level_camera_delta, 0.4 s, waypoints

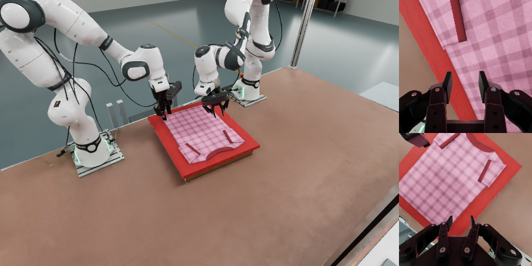R -166 700 951, 14 99 -4, -37 2 -93, 53. L 99 709 974, 25 97 4, -96 25 -8, 39. Camera 878, 0 65 76, 100 0 0

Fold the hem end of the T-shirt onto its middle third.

R486512567503450501501 L459502613499553517506
